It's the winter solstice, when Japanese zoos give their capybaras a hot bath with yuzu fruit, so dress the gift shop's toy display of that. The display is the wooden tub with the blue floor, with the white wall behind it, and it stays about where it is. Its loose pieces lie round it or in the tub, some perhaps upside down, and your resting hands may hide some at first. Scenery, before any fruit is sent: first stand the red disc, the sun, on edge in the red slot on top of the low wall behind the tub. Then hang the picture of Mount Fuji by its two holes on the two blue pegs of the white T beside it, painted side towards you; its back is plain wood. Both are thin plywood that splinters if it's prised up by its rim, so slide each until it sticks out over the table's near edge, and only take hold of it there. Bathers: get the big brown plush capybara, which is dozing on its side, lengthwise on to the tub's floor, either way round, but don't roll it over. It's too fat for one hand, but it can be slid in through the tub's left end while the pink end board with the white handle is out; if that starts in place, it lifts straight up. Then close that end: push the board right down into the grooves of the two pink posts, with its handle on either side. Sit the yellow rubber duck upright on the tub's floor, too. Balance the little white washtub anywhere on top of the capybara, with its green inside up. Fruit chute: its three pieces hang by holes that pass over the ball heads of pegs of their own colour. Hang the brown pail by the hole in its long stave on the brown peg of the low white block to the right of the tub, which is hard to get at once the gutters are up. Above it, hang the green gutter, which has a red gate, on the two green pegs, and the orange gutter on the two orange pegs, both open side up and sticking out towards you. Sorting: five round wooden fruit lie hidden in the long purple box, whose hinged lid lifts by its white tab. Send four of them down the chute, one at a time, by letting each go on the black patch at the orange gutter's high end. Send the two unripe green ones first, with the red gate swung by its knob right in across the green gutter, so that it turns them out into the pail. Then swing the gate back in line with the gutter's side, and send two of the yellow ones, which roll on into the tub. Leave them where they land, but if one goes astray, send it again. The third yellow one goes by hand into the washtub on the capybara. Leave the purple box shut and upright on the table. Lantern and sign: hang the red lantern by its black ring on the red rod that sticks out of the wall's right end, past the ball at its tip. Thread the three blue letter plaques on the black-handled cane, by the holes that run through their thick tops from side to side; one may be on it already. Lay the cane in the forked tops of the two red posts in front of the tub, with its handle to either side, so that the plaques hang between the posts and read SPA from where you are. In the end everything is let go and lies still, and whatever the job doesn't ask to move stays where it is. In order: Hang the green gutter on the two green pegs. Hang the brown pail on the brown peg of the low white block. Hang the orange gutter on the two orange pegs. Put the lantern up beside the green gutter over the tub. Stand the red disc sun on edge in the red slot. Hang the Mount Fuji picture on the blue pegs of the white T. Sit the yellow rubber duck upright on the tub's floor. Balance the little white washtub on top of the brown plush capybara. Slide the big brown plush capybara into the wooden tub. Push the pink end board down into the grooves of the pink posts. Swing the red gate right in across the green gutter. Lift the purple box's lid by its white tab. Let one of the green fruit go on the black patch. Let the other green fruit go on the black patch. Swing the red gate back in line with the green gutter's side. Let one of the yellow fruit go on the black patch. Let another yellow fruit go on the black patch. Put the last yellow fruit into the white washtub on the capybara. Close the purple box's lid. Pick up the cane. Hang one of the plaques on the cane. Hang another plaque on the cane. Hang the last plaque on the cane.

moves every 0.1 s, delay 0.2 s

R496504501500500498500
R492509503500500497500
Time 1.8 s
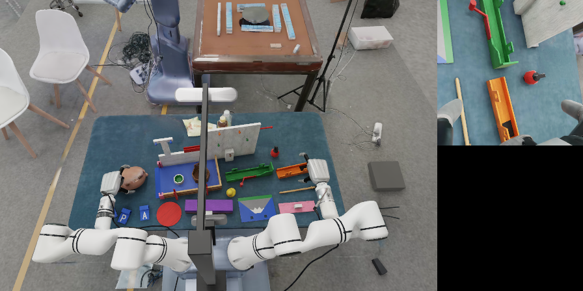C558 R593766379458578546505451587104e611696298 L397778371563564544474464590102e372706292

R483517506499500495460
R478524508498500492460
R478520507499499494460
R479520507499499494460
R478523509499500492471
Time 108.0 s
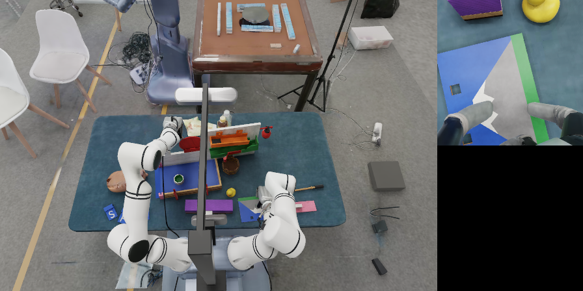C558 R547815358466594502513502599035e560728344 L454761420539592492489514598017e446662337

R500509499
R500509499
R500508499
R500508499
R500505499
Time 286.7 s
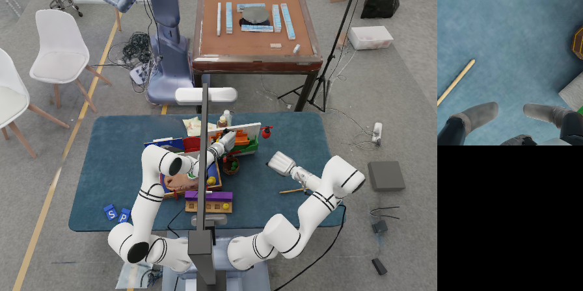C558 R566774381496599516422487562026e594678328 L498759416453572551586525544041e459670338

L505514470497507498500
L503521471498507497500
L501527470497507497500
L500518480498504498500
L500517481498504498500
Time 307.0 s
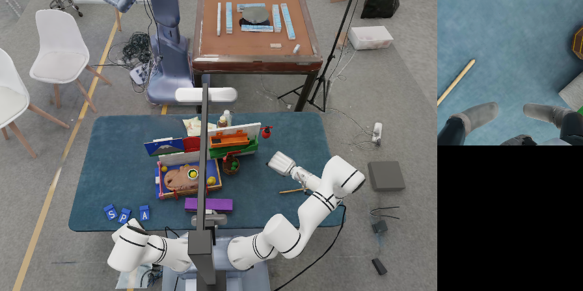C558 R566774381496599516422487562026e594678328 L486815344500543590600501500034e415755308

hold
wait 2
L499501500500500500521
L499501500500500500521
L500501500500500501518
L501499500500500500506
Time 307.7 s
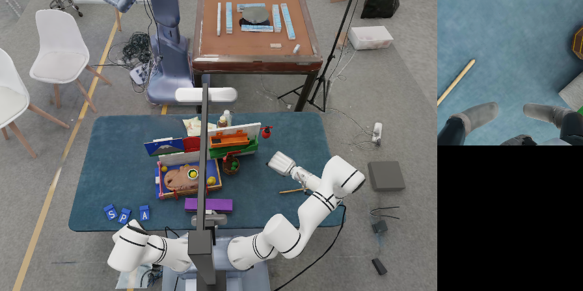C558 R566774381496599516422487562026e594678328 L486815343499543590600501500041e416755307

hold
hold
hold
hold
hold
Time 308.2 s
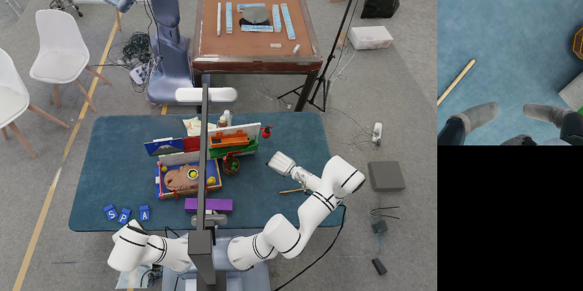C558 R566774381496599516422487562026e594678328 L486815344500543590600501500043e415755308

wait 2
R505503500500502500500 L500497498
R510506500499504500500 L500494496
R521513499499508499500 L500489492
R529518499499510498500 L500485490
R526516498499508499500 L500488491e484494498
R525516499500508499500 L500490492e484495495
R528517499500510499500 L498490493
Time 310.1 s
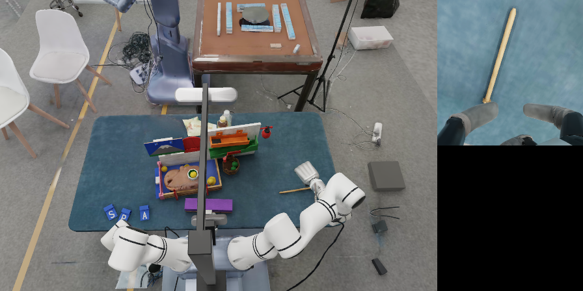C558 R605798380510599512459493591026e602699322 L486806338499543590600501500043e406751306

R529519498499510499500 Le494499493
R528517498499510499500 Le494499493
R524515498500508499500
R518512499500506499500
R515510499499505499500
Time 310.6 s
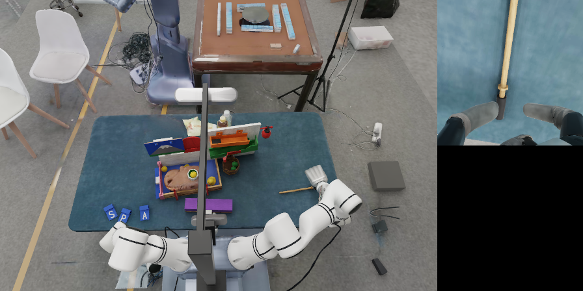C558 R619807380514599509474495597026e603707320 L486806338499543590600501500043e405751304

R512508500500505499500
R510507499500504500500
R508506499500503500500
R508504500 Le495499493
R507504499500502500500 Le495499493
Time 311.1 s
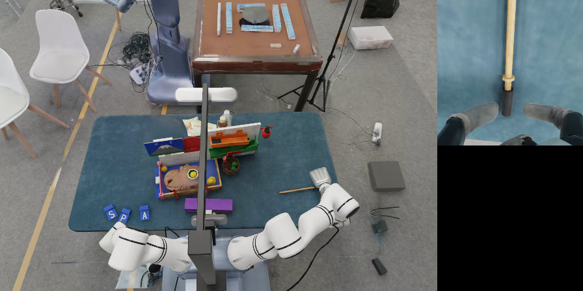C558 R626811379516598507482496598026e602711319 L486805337500543590600501500043e405751304

R507505499499503499500
R506505499
R503503500
hold
hold
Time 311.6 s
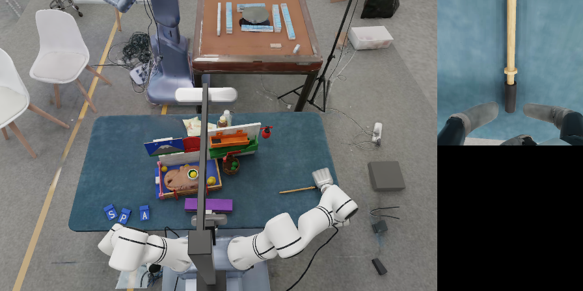C558 R628812379517598506484496599026e602713319 L486806338500543590600501500043e404751302

hold
hold
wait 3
R501506500
R501512501
R501516500
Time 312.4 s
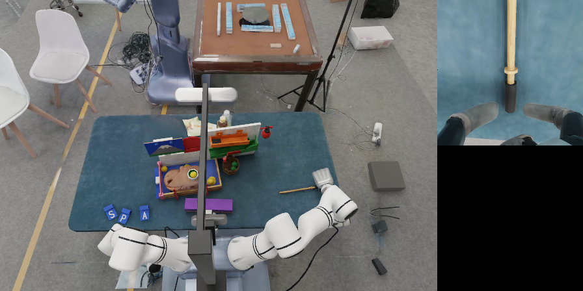C558 R629813379517598506484496599026e602715318 L486806338500543590600501500043e404751302

R501515501
R502513500
R502511500
R501506500
R500505500
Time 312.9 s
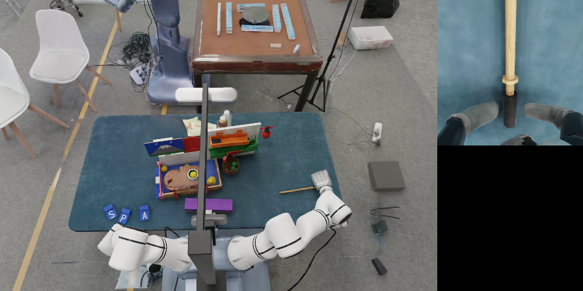C558 R629821380516598506484496599026e600722317 L486806338500543590600501500043e404751302

R501506500
R501508499
R501508500
R500506500
R500503500500501500474
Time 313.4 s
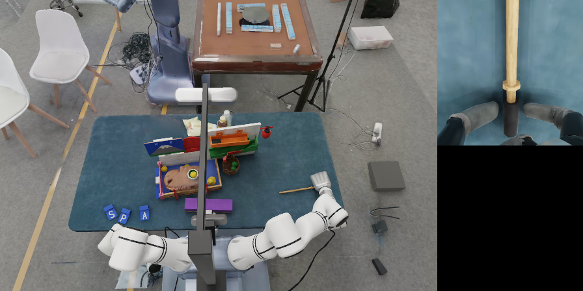C558 R630824380516598506484496599026e599726316 L486806338500543590600501500043e404751302

R500500500500500500500
R500500500500500500516
R500500499500500500516
R501500499500500500511
hold
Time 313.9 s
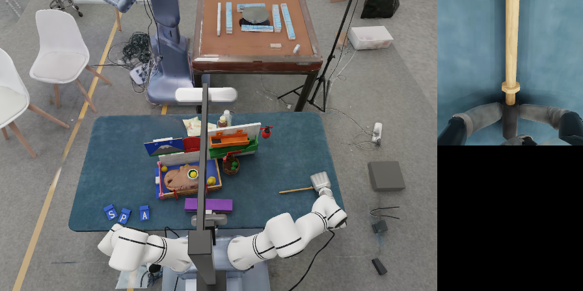C558 R630824379516598506485496599017e598727315 L486806338500543590600501500043e404751302

hold
hold
hold
R500500500500500500478
R500500501500500500478
R500500501500500500489
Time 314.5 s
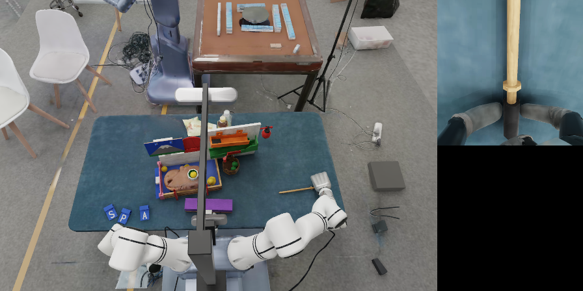C558 R630824379516598506485496599015e599726315 L486806338500543590600501500043e404751302

R500500500500500500489
R500500500500500500489
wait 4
R500495500
R499491500
R500480502
R500473502
R501467503
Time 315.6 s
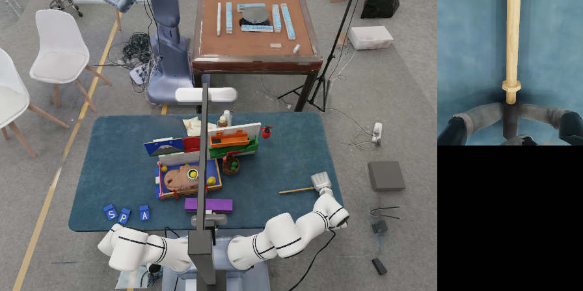C558 R629821379516599505485497599015e600722316 L486806338500543590600501500043e404751302

R500466502
R496467503501500501490
R492470502501499502490
R480478502500498506490
R470484503500497510490
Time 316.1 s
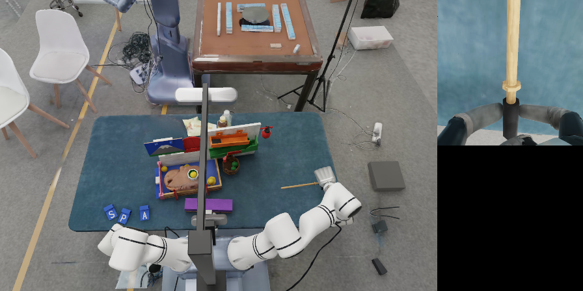C558 R628805379515599506485496599015e603707319 L486806338500543590600501500043e404751302

R478492503500497507490
R478496502501497507490
R470498502500497510490
R463498503500496511490
R464497504501496511490
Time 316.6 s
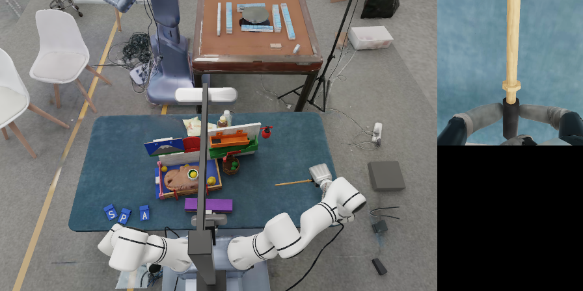C558 R615802379498600506481494598015e603701320 L486806338500543590600501500043e404751302

R463497503501496512490
R463498503501495512490
R462498503501495512490
R463498503501496511490
R463498504501496512490
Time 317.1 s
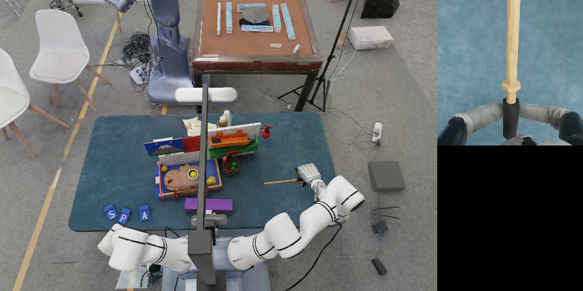C558 R595801380475597505475488596015e602702322 L486806338500543590600501500043e404751302

R462498504500496512490
R463498503501495511490
R462497503501495512490
R463499503501496512490
R463498504501496512490
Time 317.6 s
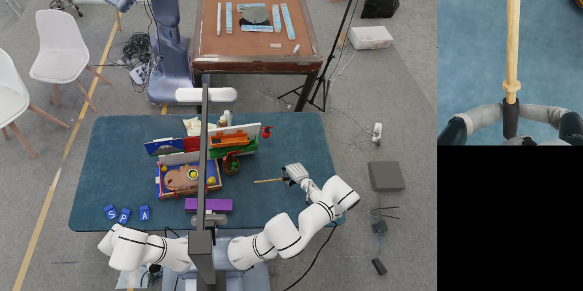C558 R576800381455589503472483594015e600706324 L486806338500543590600501500043e404751302

R463498503501496512490
R463498504501496511490
R463498503501496512490
R463497503501495512490
R463498503501496511490
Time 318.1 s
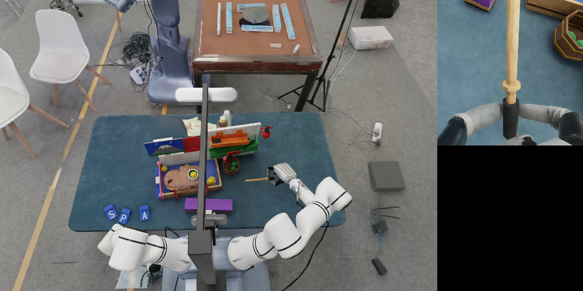C558 R559800382438579500470477593015e598713326 L486806338500543590600501500043e404751302

R462498504501496512490
R462498503500496512490
R464498503501496511490
R465497503501496511490
R470498503501496510490
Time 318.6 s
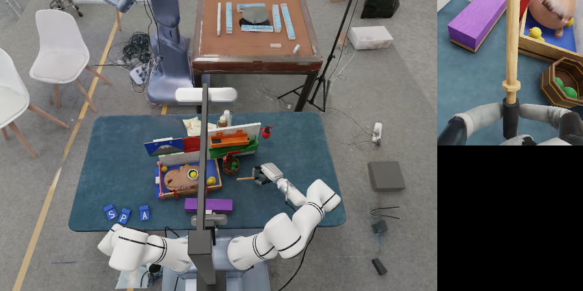C558 R540799383423564495469471591015e592722327 L486806338500543590600501500044e404751302

R477498503501497508490
R482499502501498505490
R484498501501499504490
R487498501501499504490
R490498502501499504490
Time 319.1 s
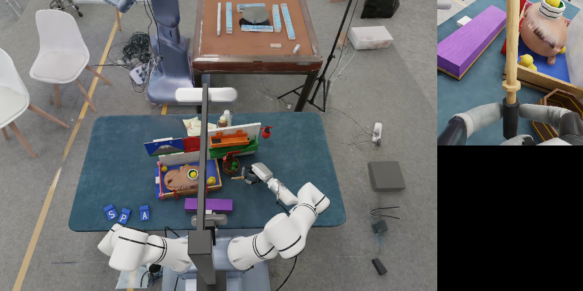C558 R528799383416553491469467589015e587730328 L486806338500543590600501500044e404751302

R491498502501499503490
R491498501500499503490
R492498501500499503490
R493499502501499502490
R494499501501499502490
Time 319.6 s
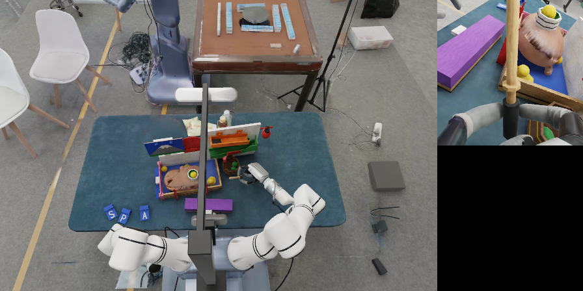C558 R525799383414549490470465589015e584733328 L486806338500543590600501500044e404751302

R496498501
R499498501
hold
hold
L498500500499502502500
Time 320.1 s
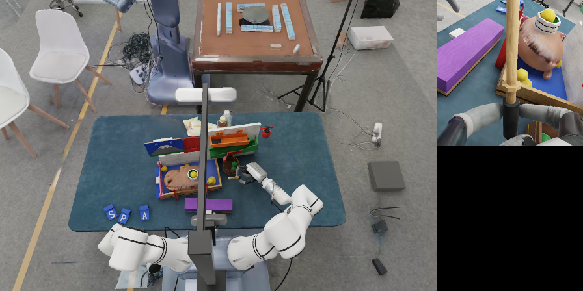C558 R523799384413548489469464588015e583734328 L486806338500543590600501500044e402750303

L496499500499503505500
L491497502499506510523
L488496501497508513523
L485496502497509515513
L485495501496510515505
L485495501496510515500
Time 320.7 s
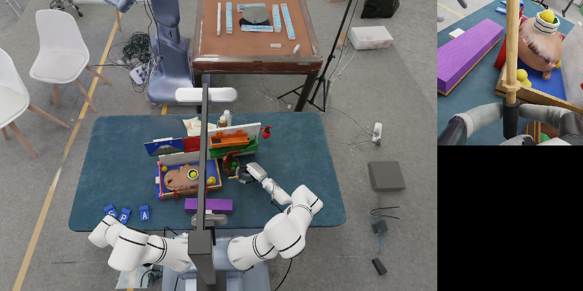C558 R523799384413548489470464588015e583734328 L480804338501547588597522487062e395738312

L485495502497510516500
L485495501496510516500
L485495501496510516500
L485494501497511516500
L485495501496511516500
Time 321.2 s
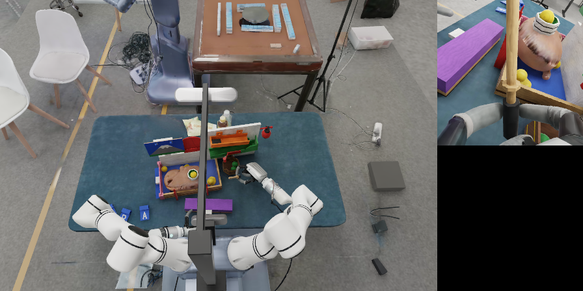C558 R523799384413548489470464588015e583734328 L473803338502552585584545470063e389720323

L485495501497510516500e507458520
L486494501497510516500e513459520
L484495500496510515500
L484494502496511515500
L481495502496512515500
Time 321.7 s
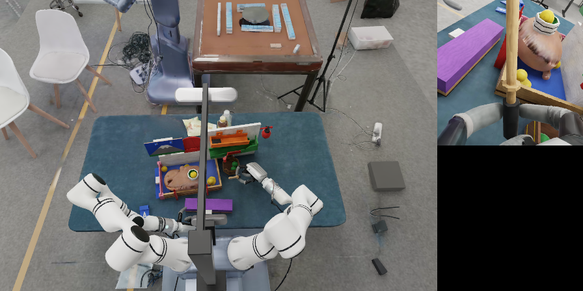C558 R523799384413548489470464588015e583734328 L463801339501559581559564452063e393698333

L480495502496512515500
L477496502496513515500e490479487
L477496503496513514500
L472497505495513514500
L472497504494512513500
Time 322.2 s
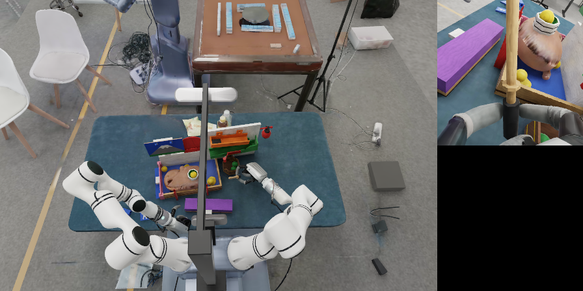C558 R523799384413548489470464588015e583734328 L453799339502565576532571437063e395685334

L470497503493511513500
L470497503493512513500
L470497504493512513500
L469498504493512513500
L468499504493513513500
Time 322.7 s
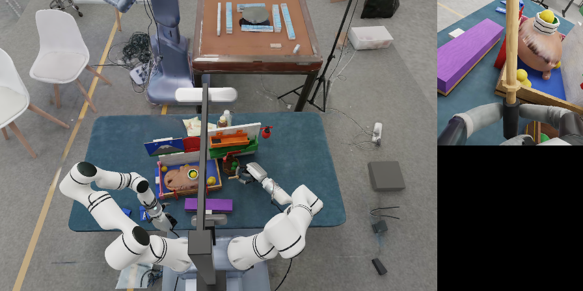C558 R523799384413548489470464588015e583734328 L438798340502575566500566425063e395682332

L467500503493513513500
L465501502494512513500
L464502502494511513500
L476502501496507509500
L477502501496507508500
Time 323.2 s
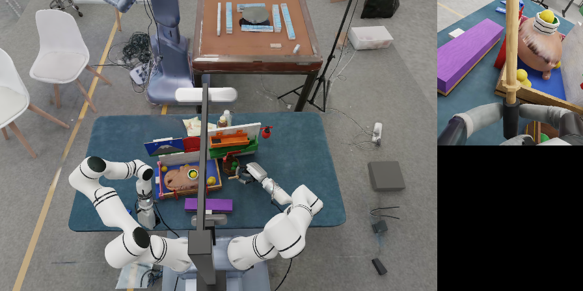C558 R523799384413548489470464588015e583734328 L421798341498582557470554422063e401682337

L470503501495509510500
L473503502496507509500
L475504502496508509500
L469506502495509510500
L471505501496508509500
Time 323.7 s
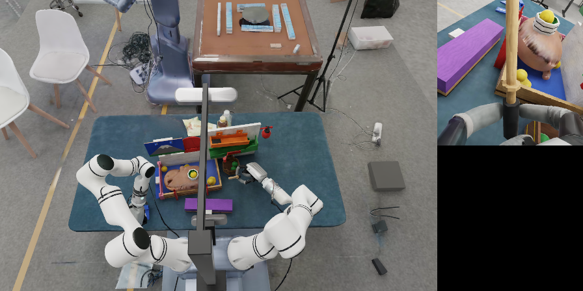C558 R523799384413548489470464588015e583734328 L408799342493585552453543423063e405685340

L471506501496508509500
L469508502495510510500
L471507502496508509500
L472508502496508508500
L468510502496509509500
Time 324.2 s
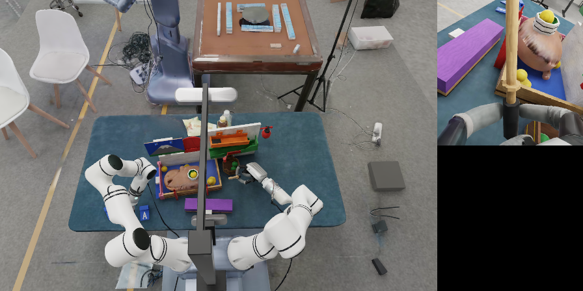C558 R523799384413548489470464588015e583734328 L391803343486587547434527430063e409693343

L469510501496508509500
L469510500495508508500
L470511501495508508500
L473510500496507507500
L481508499497505505500
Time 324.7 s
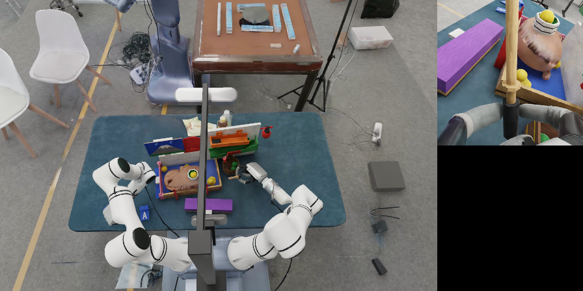C558 R523799384413548489470464588015e583734328 L376808344480588543422511439063e412701345

L484506500498504504500
L487506500498504504500
L489505500498504503500
L492504500499503502500
L492504500499502502500
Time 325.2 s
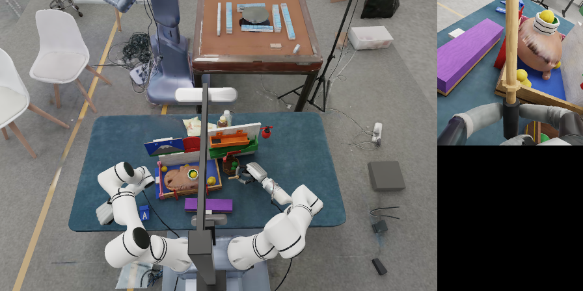C558 R523799384413548489470464588015e583734328 L369810344477588541417504444063e413707345

L493504500499502502500
L493504500
L493503500499502502500
L495503500
L498502499
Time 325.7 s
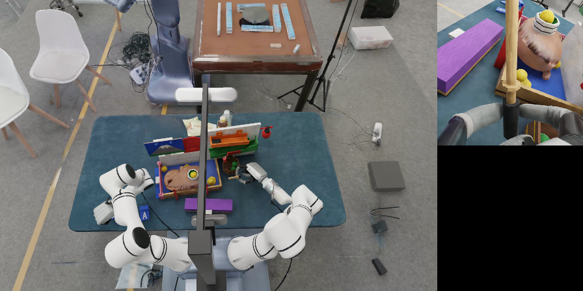C558 R523799384413548489470464588015e583734328 L365812345475588541415501447063e413710344

hold
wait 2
L499507500
L498513502
L498516503
L498515503
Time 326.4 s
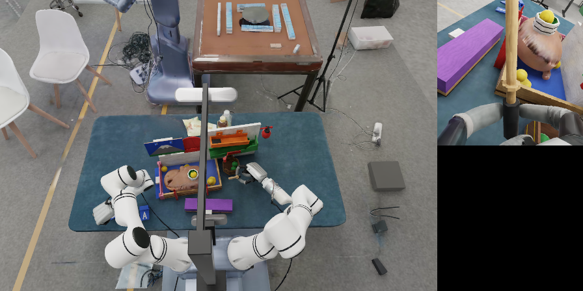C558 R523799384413548489470464588015e583734328 L365814345475588540415500447063e414713344

L499513502
L499510502
L499506501
L499505500
L499506501
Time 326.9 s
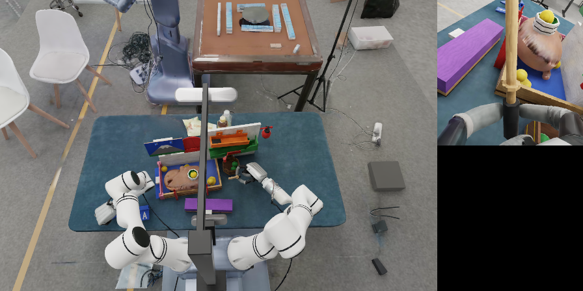C558 R523799384413548489470464588015e583734328 L364820346475588541415500447063e415720342

L500508501
L500508501
L500506500
L500502500499500500460
L500501500499500500460
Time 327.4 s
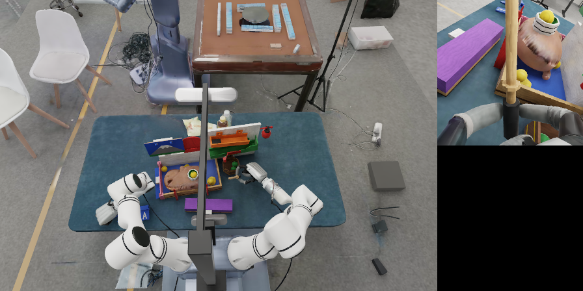C558 R523799384413548489470464588015e583734328 L363823347475588541415500448055e416723341

L500500500500500500460
L500500499500500500463
L500500499500500500463
L500500500500500500463
hold
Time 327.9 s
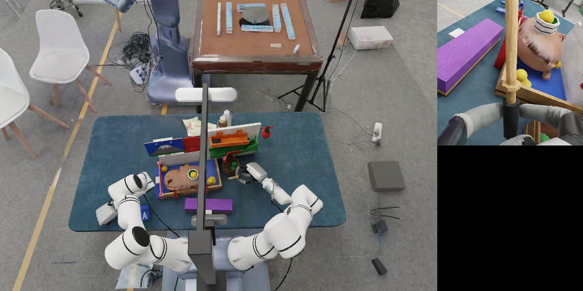C558 R523799384413548489470464588015e583734328 L363823347475588540415500448043e416723341

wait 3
L500495500
L500490500
L503480503501501499490
L507473503501502498490
L517471505501506494490
L526473507501508491490
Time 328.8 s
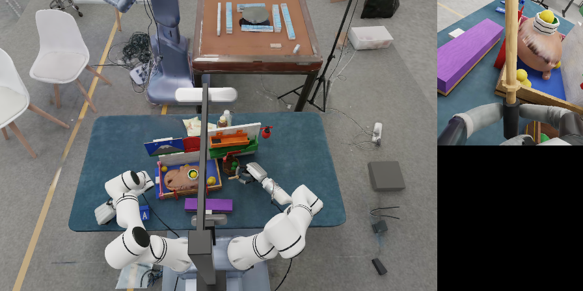C558 R523799384413548489470464588015e583734328 L364816346476588541415501448043e414715343

L532477508502509489490
L534481509502510489490
L531485507502509490490
L530485508502509490490
L532484508502509489490
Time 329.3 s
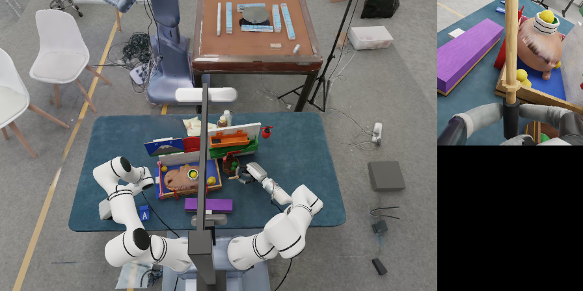C558 R523799384413548489470464588015e583734328 L378805350498589546409517461043e412694345

L530485508502508490490
L530485508502509490490
L532483508503510489490
L531484508503509490490
L531485507502508490490
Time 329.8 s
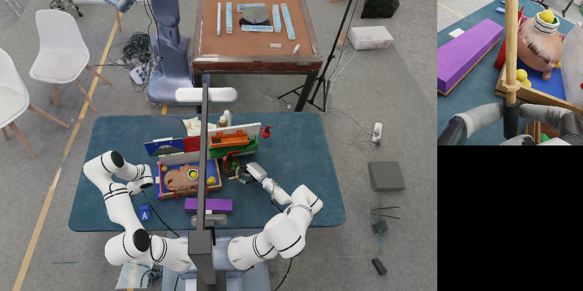C558 R523799384413548489470464588015e583734328 L393798353521586547409535476043e411681342

L533484508502509489490
L530484508503508490490
L530484508503508490490
L532484508502510489490
L530484508503508490490
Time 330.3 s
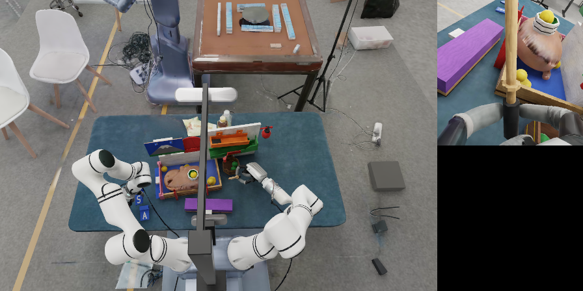C558 R523799384413548489470464588015e583734328 L409790356544578544415553493043e408670335

L530484507503508490490
L533484505502509489490
L530484506503508489490
L530484504503508490490
L531484501502508489490
